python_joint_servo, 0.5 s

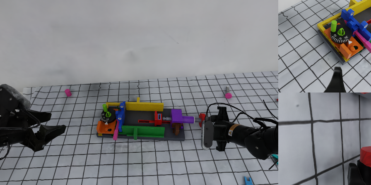R joints 15 104 -32 -11 -27 -69, 373 -196 33, 70 23 -68, 71 -5 71, 29. L joints 35 66 -39 -59 62 99, 276 274 207, 60 -49 -63, -63 -78 1, 59. Camera 24 39 577, 69 2 -72, -1 -100 -4
right.servo_j([0.255, 1.816, -0.554, -0.184, -0.465, -1.204])
right.gripper.move(0.029)
left.servo_j([0.603, 1.156, -0.679, -1.035, 1.086, 1.728])
left.gripper.move(0.059)

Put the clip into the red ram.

right.servo_j([0.247, 1.668, -0.472, -0.224, -0.393, -1.172])
right.gripper.move(0.030)
left.gripper.move(0.060)
